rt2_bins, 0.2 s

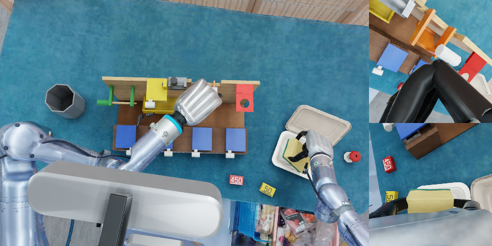R 374 -369 100, -8 56 -82, 92 -28 -28, 59, tips -20 85 128, -34 130 146, -35 76 91, -47 74 74, -60 69 60. L 437 -67 282, 17 -31 -94, 65 -68 34, 0, tips 4 98 105, 28 99 138, 31 83 91, 43 85 73, 56 79 58. Camera 228 -37 1107, 17 3 -98, 16 -99 0

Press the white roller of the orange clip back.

0 129 138 140 156 140 103 122 128 128 128 128 128 128 128 128 128 128 128 128 128 128 128 128 128 128 128 128 128 255 128 128 128 128 128 128 128 128 128 128 128 128 128 128 128
